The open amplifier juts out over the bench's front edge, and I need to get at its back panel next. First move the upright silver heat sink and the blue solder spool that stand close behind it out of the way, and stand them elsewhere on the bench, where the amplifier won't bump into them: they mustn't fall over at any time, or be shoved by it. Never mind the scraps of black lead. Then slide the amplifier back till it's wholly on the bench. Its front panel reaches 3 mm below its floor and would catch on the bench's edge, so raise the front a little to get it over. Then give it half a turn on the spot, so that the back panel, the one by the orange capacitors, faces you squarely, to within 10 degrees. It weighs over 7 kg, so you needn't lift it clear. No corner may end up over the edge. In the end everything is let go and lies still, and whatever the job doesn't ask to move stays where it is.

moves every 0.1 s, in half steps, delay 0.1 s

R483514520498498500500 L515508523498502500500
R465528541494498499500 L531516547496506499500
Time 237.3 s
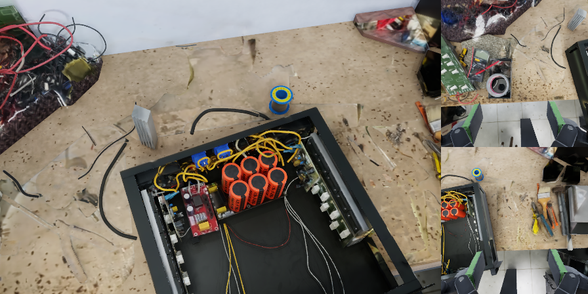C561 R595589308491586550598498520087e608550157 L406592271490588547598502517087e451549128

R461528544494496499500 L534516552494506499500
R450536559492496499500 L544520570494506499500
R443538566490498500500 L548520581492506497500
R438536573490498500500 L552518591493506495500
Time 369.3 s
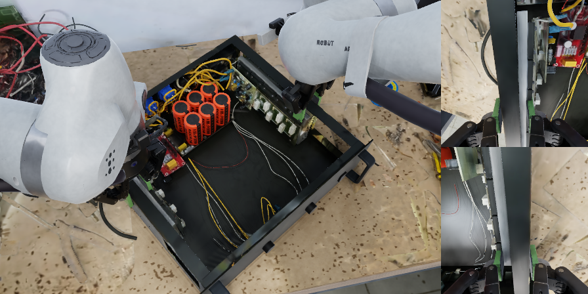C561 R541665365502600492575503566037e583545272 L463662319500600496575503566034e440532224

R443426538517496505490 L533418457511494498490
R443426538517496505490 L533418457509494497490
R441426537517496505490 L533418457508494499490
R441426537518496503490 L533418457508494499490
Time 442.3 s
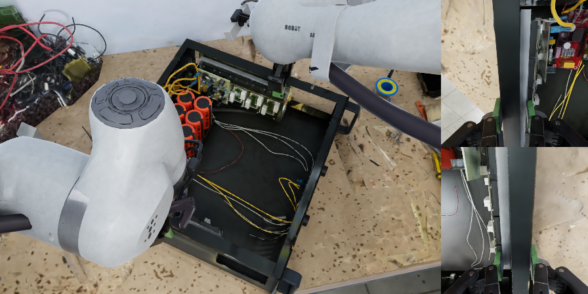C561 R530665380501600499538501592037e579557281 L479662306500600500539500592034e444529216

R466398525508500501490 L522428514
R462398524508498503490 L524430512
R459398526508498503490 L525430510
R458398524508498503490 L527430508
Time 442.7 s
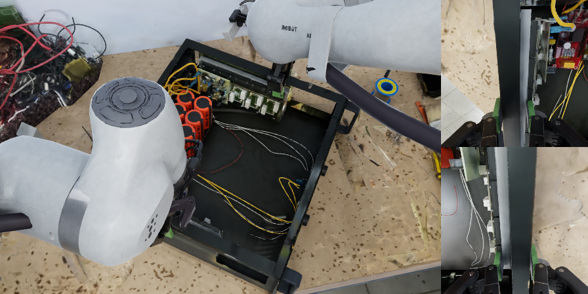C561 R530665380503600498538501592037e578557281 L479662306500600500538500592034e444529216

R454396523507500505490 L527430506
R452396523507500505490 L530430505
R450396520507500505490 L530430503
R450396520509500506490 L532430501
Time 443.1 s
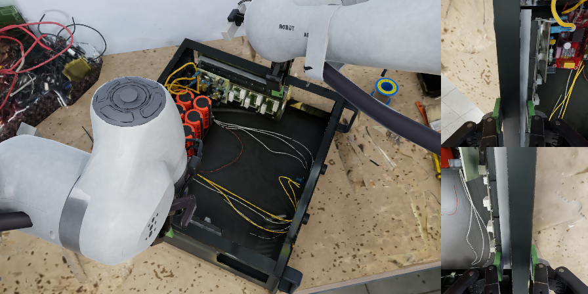C561 R529665381504600498538500593037e577558282 L479662307500600500537500593034e444529216

R448396520509500508490 L533430499
R449396518509500508490 L533432497
R447396518509500508490 L533432497
R444396519509500508490 L535432495
R444396519509500508490 L535432494
R442396519509500508490 L537432494
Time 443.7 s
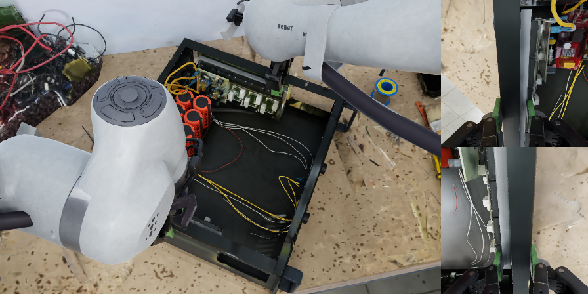C561 R529665381504600498538500593037e577558282 L479662307500600500537500593034e444529216

R442396519509500508490 L538432492
R440398519507500507490 L538432492
R440398519507500507490 L540432490
R439398517507500507490 L540432488
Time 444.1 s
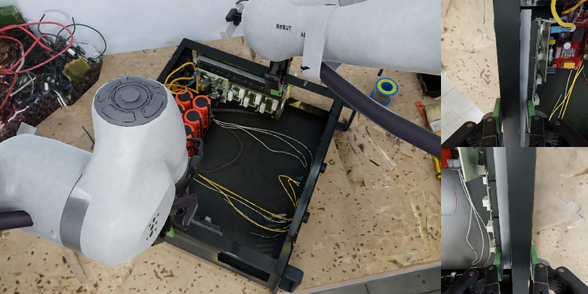C561 R529665382505600498537500593037e577559282 L479662307500600500536500593034e444529216

R439398517509500509490 L540432488
R437398516509500509490 L541432486502500500490
R437398514509498509490 L543432487
R435398516509498509490 L543432485
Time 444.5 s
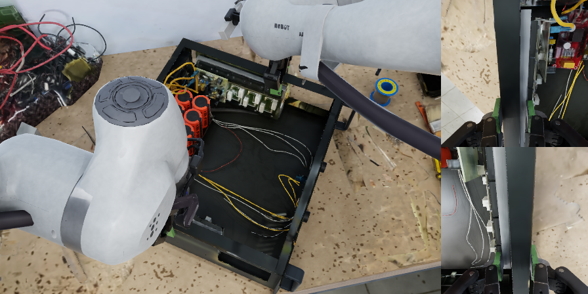C561 R528665382505600498537500593037e576559282 L479662307500600500536500593034e444529216

R435398516509496509490 L545432483
R433398514509496509490 L545432483502498498490
R433398514509496509490 L545432483
R433398514507496509490 L546432481
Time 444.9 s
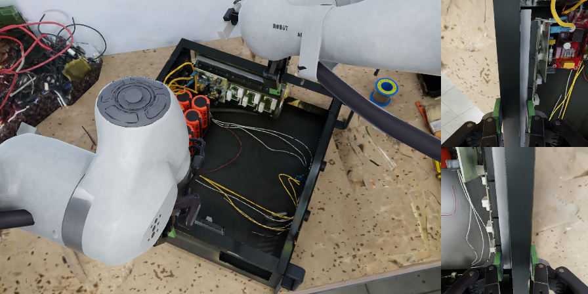C561 R528665382505600498537499593037e576560283 L480662307500600500535500594034e444529216

R431398511506494511490 L546432481502498498490
R431398511506494511490 L546432479
R432398509506494511490 L546432479502498498490
R500500500500500500490 L500500500500500500490
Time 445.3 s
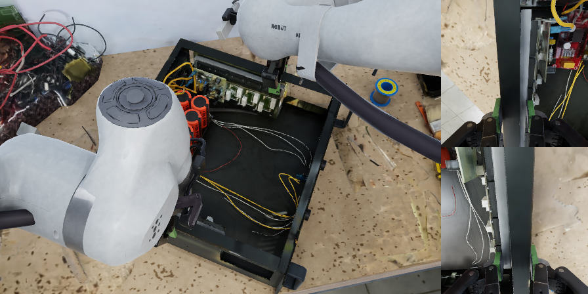C561 R528665383506600499536499593037e576560283 L480662306500600500534500594034e444529216

R500500500
R508498499 L493500507
R508498499 L493500507
R508498499500500500517 L493500507500500500520
R508498499500500500517 L493500507500500500520
R508498499500500500517 L493500507500500500520
R509500497500500500510 L495500505500502500514
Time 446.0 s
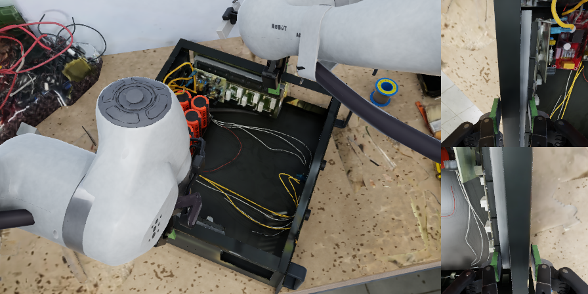C561 R528665383506600499536499593049e576560283 L479662307500600500533500594046e444529216

R502500490
R496500487 L506498501
R496498487 L506496501
R496496489 L506498501
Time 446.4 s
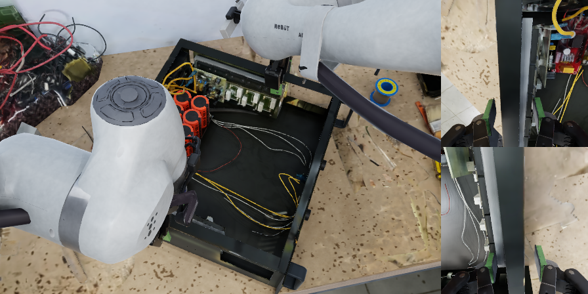C561 R529666384506600500537498593053e576560283 L478662307500600501532500595054e444529216

R495496491 L504498499
R497494493
R499494496
R501496496
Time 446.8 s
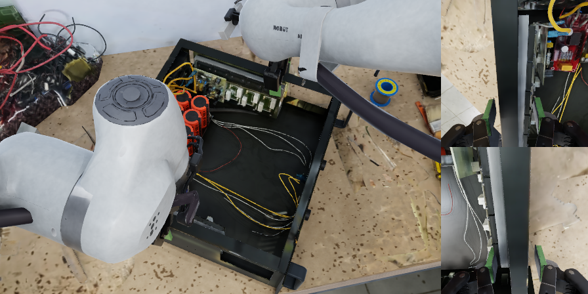C561 R529665383506600499536498593053e576560282 L479662308500600501534499594054e444529216

R498500502499496508500 L503502494
R495502505500494514500 L507504493498498500500
R495504505500496514500 L507504493
R496502501498498512500 L505504493
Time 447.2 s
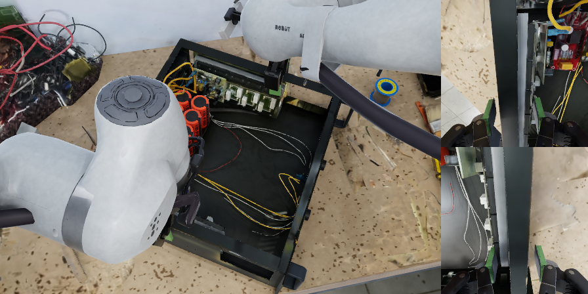C561 R529665383504600500534498594053e577559282 L479662307500600501535499594054e444529216

R496500497499500508500 L503502494
R492500497499502506500 L501500496
R492500497497502506500
R492500497497502506500
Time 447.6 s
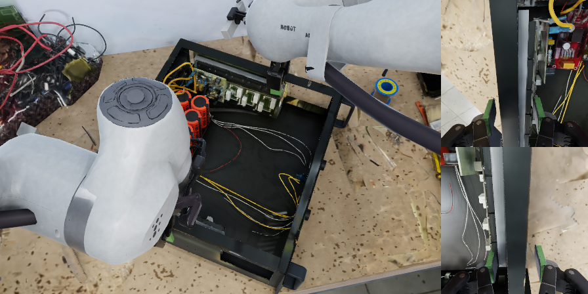C561 R529665383502600501533498594053e578559282 L480663307500600500535500594054e445529217

R496500499
hold
hold
hold
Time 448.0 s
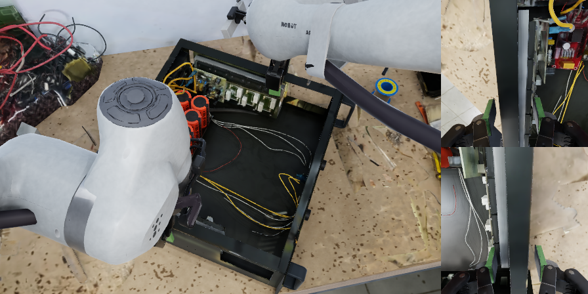C561 R528665383501600500534500594053e578558282 L480663307500600500535500594054e445529217

hold
hold
hold
hold
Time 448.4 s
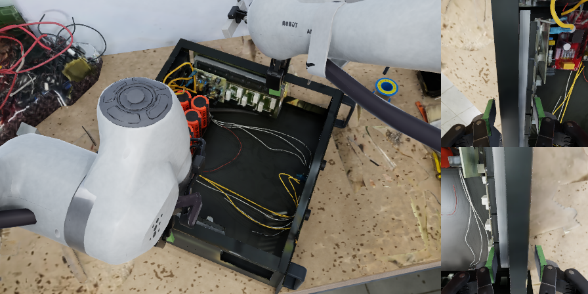C561 R528665383500600500534500594053e578558282 L480663307500600500534500594054e445529217

hold
R500500502500500500460 L501498496498500500460
R500500502500500500460 L501498496498500500460
R500500502500500500460 L502498498500500500460
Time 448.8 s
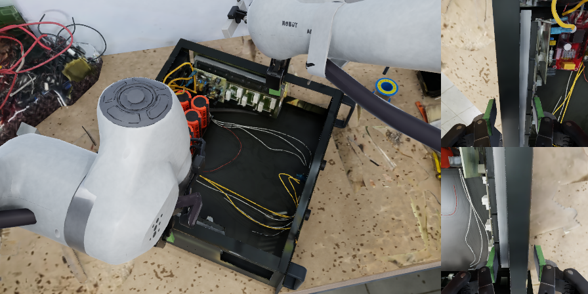C561 R528665383500600499534501594044e578558282 L480663307499600500534500594044e445529217

R501500506502500500463 L502498500500500498463
R501500506502500500463 L502498500500500498465
R501500506502500500463 L502498500500500498465
R501500506 L502498500500500498465
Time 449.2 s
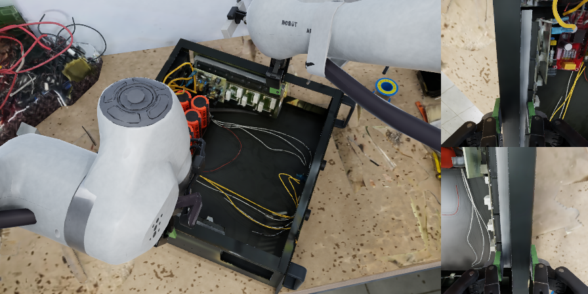C561 R528665382500600499534501594037e578558282 L480663307499600500534500594034e445529217

R501500506
R501500506
R501500506
R501500506
R501500506
R501500506
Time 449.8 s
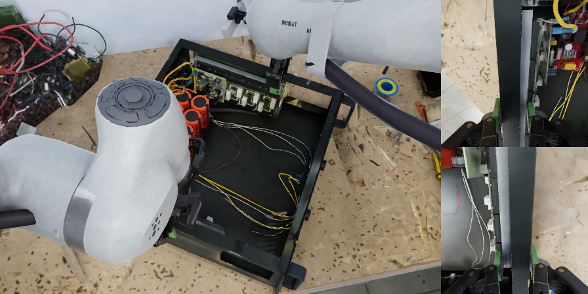C561 R528665382500600499534501594037e578558282 L480663307500600500533500594034e444529217

R501500506
R501500506
R501500506
R501500506
R501500506
R501500506
R501500506
R501500506
R501500506
R501500506
R501500506
R499496506 L502492500
R497490504 L502488500
R497484506 L504482501
R497478508 L504476503
R492472509 L506470503
R491466509 L508466503
R488460510504500499490 L510460504
R486456512 L512454502
R484450514 L516448503502500498490
R481444515 L518442503
R479438517 L520436503
R475432518 L522432503
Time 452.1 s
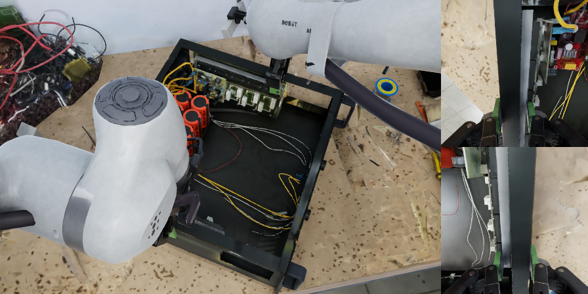C561 R528665382500600499534501594037e578558282 L480663307501600499533500594034e444529217

R473428520 L524426504
R471422520 L526420504504502501490
R500500500500500500490 L500500500500500500490
hold
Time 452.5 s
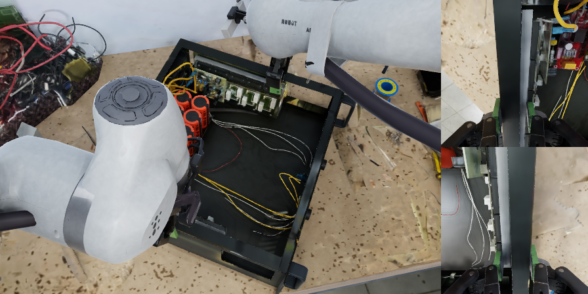C561 R528665383500600499534501594037e578559282 L480663307501600499533500594034e444529217

R502508498 L496508499
R502508498 L496508499
R502508498500500500517 L496508499500500500519
R502508498500500500517 L496508499500500500519
R502508498500500500517 L496508499500500500519
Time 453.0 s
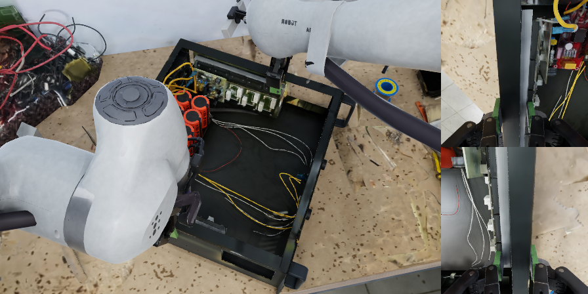C561 R528665383500600499534501594040e578559282 L480663307501600499533500594037e444529217

R505508495498500500510 L494510499500500500513
R504512485 L488510500
R501510484 L488508502
R498508486 L489506502
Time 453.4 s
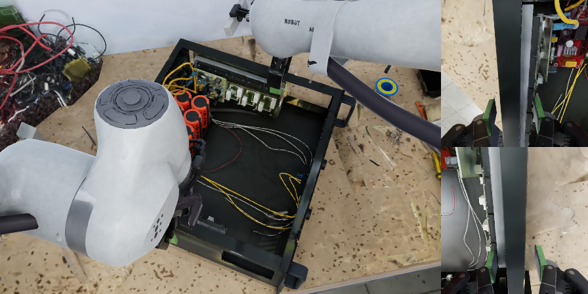C561 R529665384499600500534500594053e579559283 L481663306502600500533500594053e445529217

R498504489 L491504505
R497500493 L495504503
R497498495 L497504504
R496498497 L500504502
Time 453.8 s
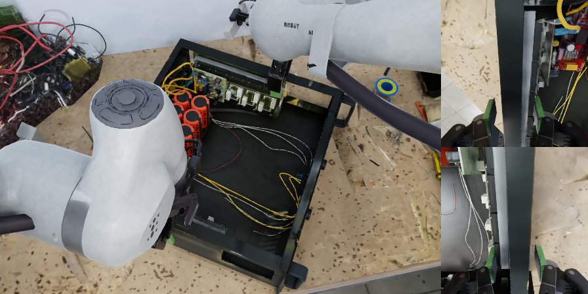C561 R529667383500600499534501594053e579559283 L480663306502600499533500595053e444529217

R493498503502500500500 L504502499502500502500
R491498509 L509502495501502504500
R492498509 L509502495
R494498509 L509502495
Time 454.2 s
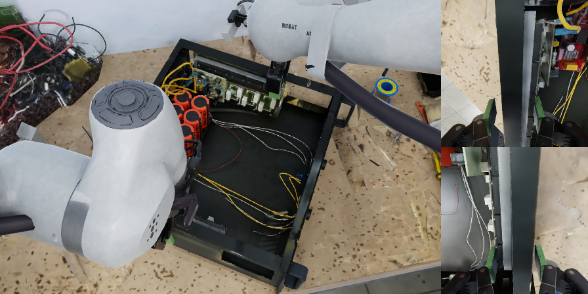C561 R528667382500600498533501594053e578559282 L480664306502600499533500594053e444529217

R496498512 L505500497
R496498512
R498498512
R498498512
R498498510
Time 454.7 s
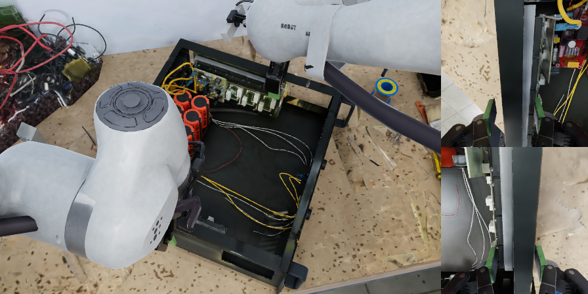C561 R528666382500600499533501594053e578559282 L481664306502600499534500594053e445529217

R498500510
R499502508
R499504506
R497504504
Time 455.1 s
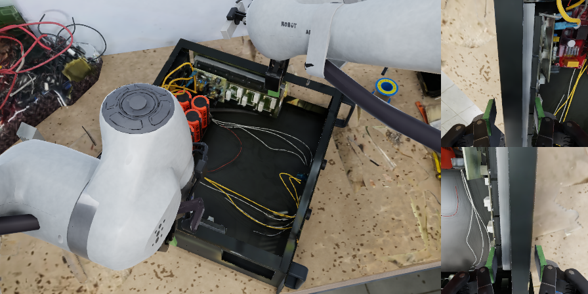C561 R528666383500600499533501594053e578559283 L481664306500600500534500594053e445529216

R498504502
hold
hold
hold
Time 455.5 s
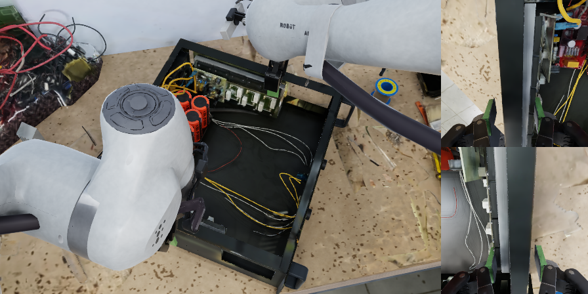C561 R527667383500600500533501594053e578559283 L481664306500600500533500594053e445529216

hold
R500494500500502498500 L502496500
R498490500 L504492501
R500490500 L504492501
R500492498 L502492500
R505496497 L502492502
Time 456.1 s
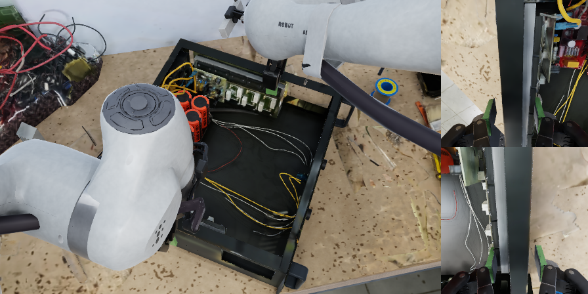C561 R527666384499600500534500594053e578559283 L481664305500600500533500594053e445529216

R505496495 L502492502
R505498495 L502492502
R505498495 L502492502
R505496495 L502492502
